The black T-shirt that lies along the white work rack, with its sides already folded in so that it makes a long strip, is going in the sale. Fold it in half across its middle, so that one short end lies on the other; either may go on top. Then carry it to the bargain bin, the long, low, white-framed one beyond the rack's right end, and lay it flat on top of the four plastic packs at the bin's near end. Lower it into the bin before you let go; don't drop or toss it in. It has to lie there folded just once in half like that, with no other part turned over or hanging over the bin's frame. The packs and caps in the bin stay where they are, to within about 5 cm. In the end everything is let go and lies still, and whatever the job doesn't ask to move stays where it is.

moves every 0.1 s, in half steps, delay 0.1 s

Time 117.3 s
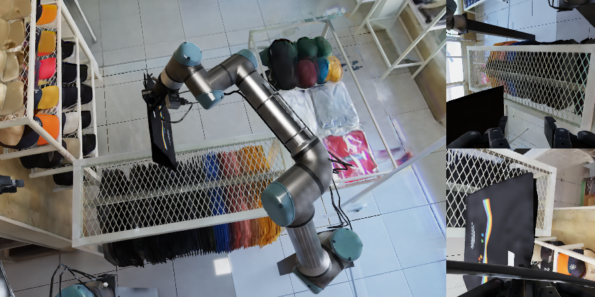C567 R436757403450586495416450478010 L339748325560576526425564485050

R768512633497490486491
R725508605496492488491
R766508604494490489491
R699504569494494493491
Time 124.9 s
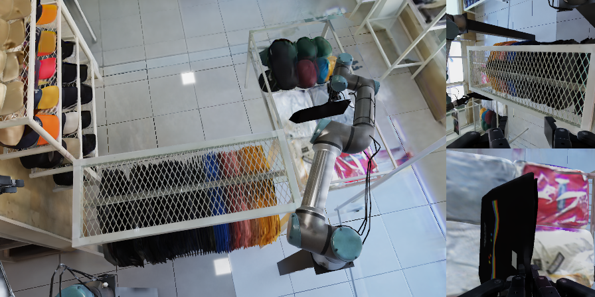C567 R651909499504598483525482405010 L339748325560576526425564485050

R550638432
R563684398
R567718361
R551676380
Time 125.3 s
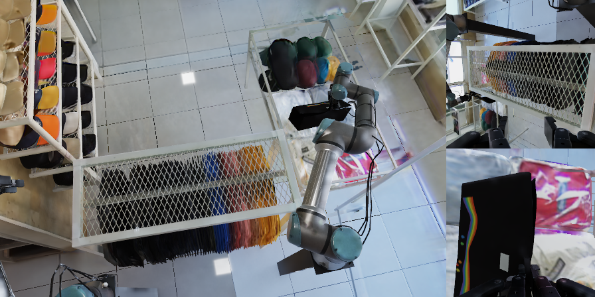C567 R656923493504598483524482405010 L339748325560576526425564485050

R545686352
R535688327
R526646358
R520648334
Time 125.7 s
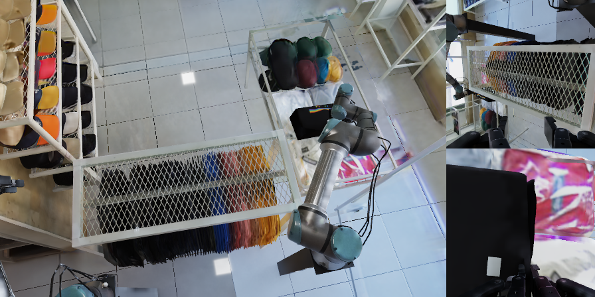C567 R662949473504598483524482405010 L339748325560576526425564485050

R510638321
R503630312
R496612322
R494584356
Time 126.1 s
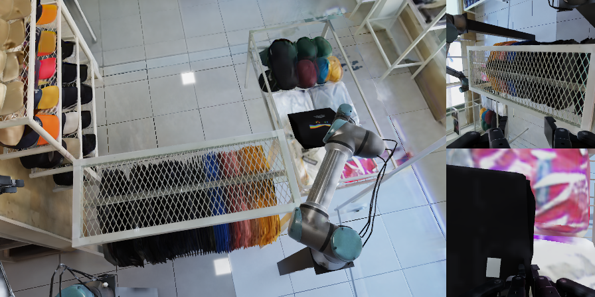C567 R663963456504598483524482405010 L339748325560576526425564485050

R494554401
R495532440
R498516467
R500508483
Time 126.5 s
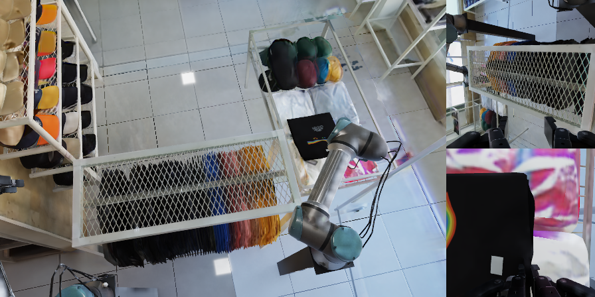C567 R663971443504598483524482405010 L339748325560576526425564485050

R500504489
R500504494
R500502496
hold
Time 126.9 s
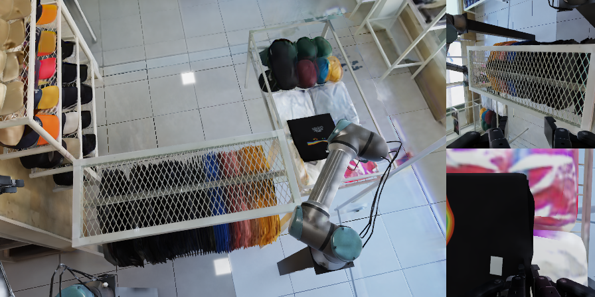C567 R663971441504598483524482405010 L339748325560576526425564485050

hold
hold
R501512496504500500491
R502522494506500500491
R503534493510500502491
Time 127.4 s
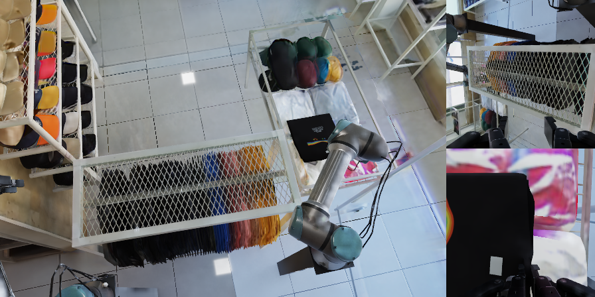C567 R663972440504599483525483405010 L339748325560576526425564485050

R502540490512500503491
R503542488512500503491
R503542488512500503491
R502540490510500502490
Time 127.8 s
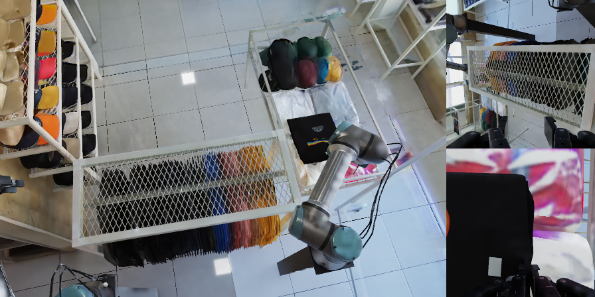C567 R663977439503599488525487404010 L339748325560576526425564485050

R501530492507500503490
R500528494507500503490
R500526494507500503490
R500524494507500503490
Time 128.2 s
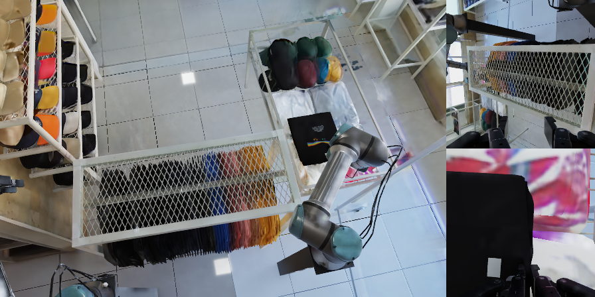C567 R663980438502600491525490404010 L339748325560576526425564485050

R500524494507500503490
R502522494506500502490
R502522494
R501520496506500500490
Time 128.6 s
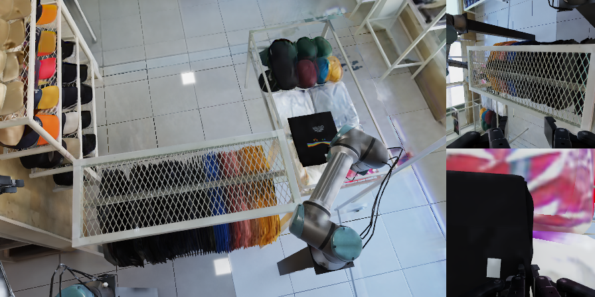C567 R663983437501600494525493403010 L339748325560576526425564485050

R501518498
R503516499
R501514498
R501512498504500501490
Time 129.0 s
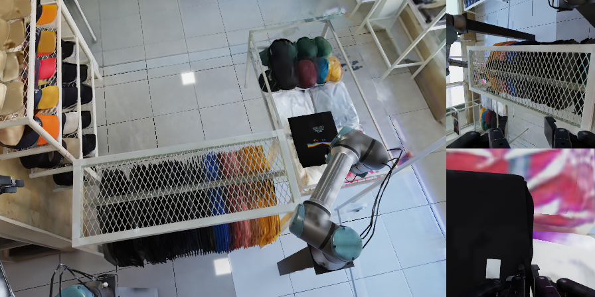C567 R663986436501600495525495403010 L339748325560576526425564485050

R502510501
R502510501
R502508501
R502508501504500501490
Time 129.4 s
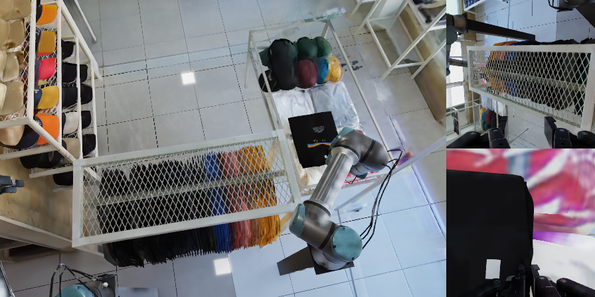C567 R663987436501600496525496403010 L339748325560576526425564485050

R500508500
R500508500
R500508500
R501508498
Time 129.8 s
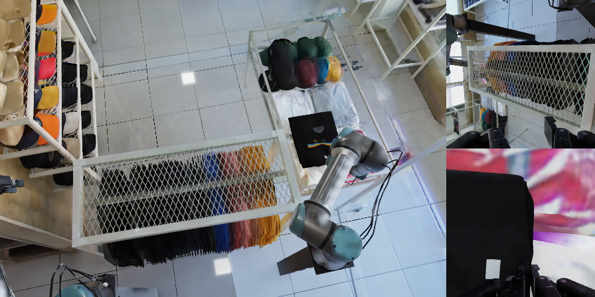C567 R664988436500600498525498403010 L339748325560576526425564485050

R501508498502500501490
R501508498
R501508498504500500490
R500508500
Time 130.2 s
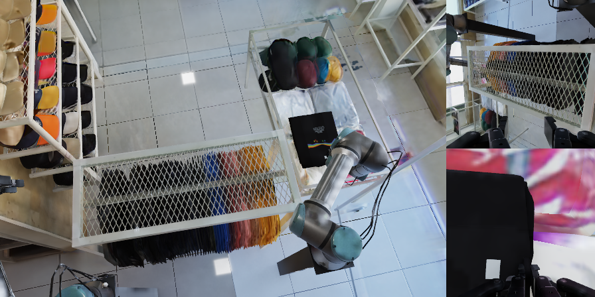C567 R664989435500600498525498403010 L339748325560576526425564485050

R500506500
R500504500
hold
hold
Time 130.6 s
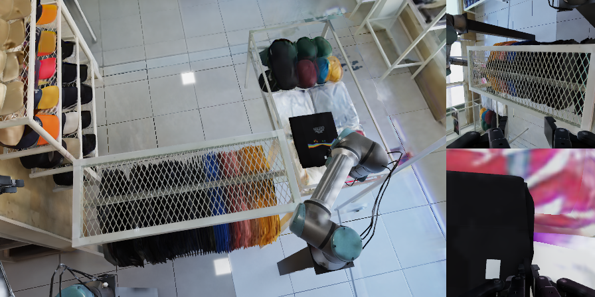C567 R664990435500600500525500403010 L339748325560576526425564485050

hold
hold
R498488499499500502540
R498476499499500502540
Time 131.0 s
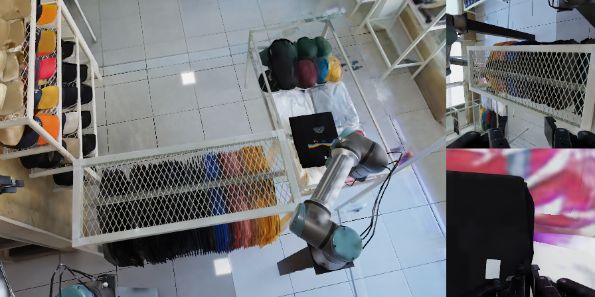C567 R664990435500600500525500403010 L339748325560576526425564485050

R498464499500500500540
R503452503500500500540
R504448506501500498526
R504446506501500498511
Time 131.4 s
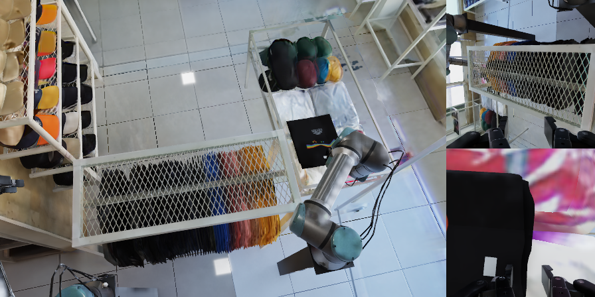C567 R663987435500600499525499403045 L339748325560576526425564485050

R504456506
R504468506
R504478506
R504486506
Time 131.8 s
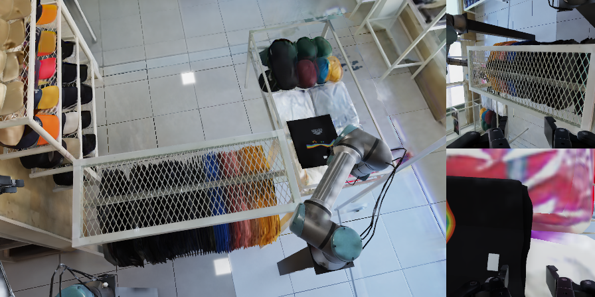C567 R663982435500600499525499403050 L339748325560576526425564485050

R502490505
R502492505
R502496505
R500498504
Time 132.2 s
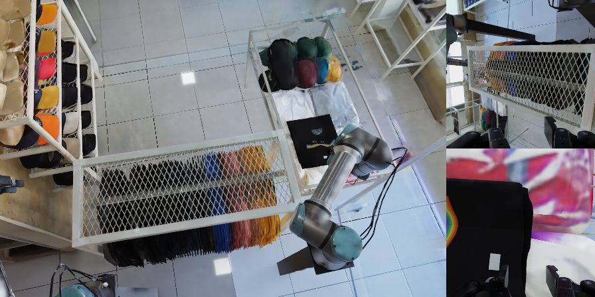C567 R664981435500600499525499403051 L339748325560576526425564485050

hold
hold
R499490502
R497456507
R493406512499496502500
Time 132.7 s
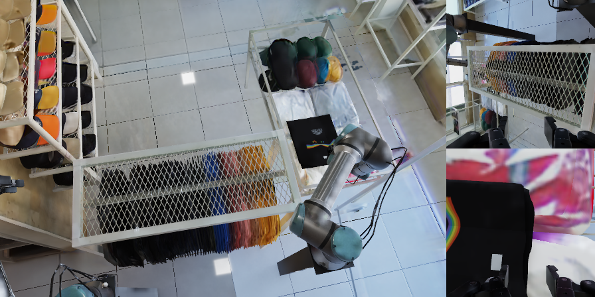C567 R664980436501600500525500403051 L339748325560576526425564485050

R486346514499494502500
R477290510499492502500
R461244500500490500500
R465292495500492500500
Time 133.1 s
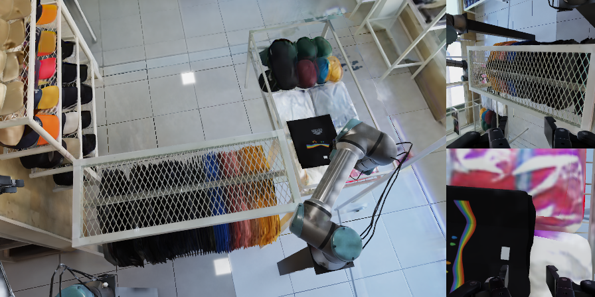C567 R663964438500600500527500404051 L339748325560576526425564485050

R452274479500490500500
R440264461500490500500
R426248441500488500500
R437300447500490500500
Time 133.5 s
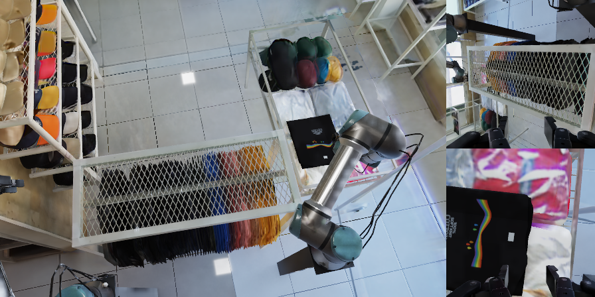C567 R658936436500600500530500405051 L339748325560576526425564485050

R431310434499490502500
R431330428499492502500
R432348426499492502500
R443380437500494500500
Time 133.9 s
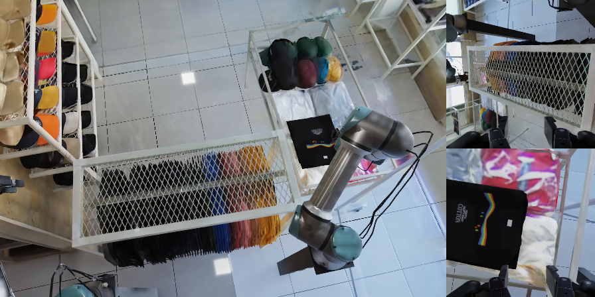C567 R650911429500600500534500406051 L339748325560576526425564485050

R460420454
R475454471
R486478482
R494490489
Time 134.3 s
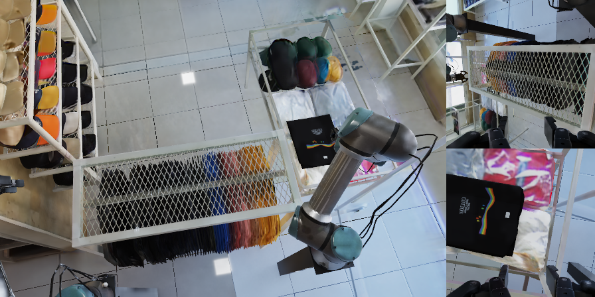C567 R644899424500600500536500407051 L339748325560576526425564485050

R496498494
hold
R502504501
R503504503
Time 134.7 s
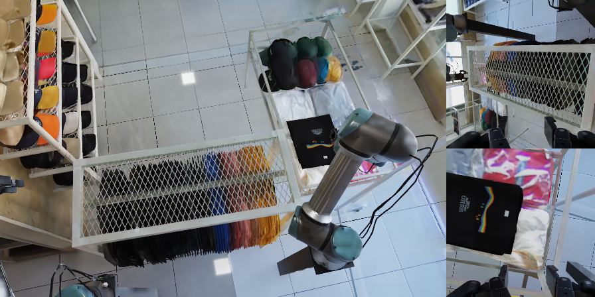C567 R643898422500600500536500407051 L339748325560576526425564485050

R503504503
R503504503
R502504501
hold
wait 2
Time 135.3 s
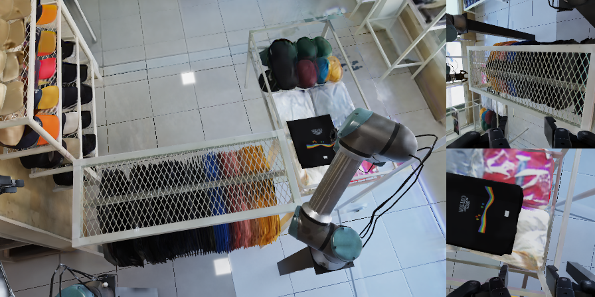C567 R644899423500600500536500407051 L339748325560576526425564485050

hold
hold
hold
hold
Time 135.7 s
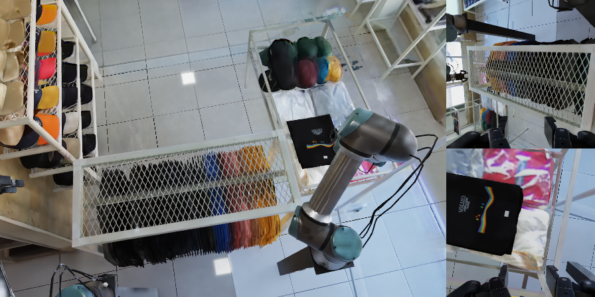C567 R644899423500600500536500407051 L339748325560576526425564485050

hold
hold
hold
hold
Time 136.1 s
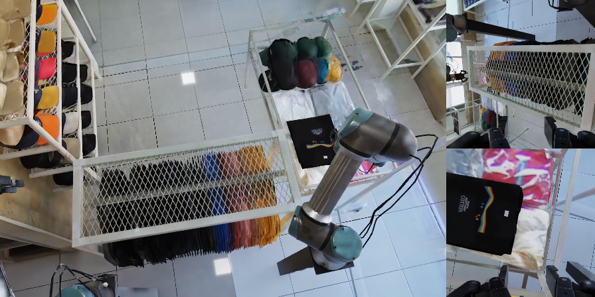C567 R644899422500600500536500407051 L339748325560576526425564485050

hold
hold
hold
hold
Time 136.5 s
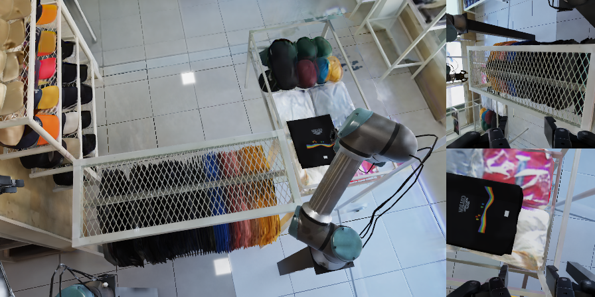C567 R644899422500600500536500407051 L339748325560576526425564485050

done
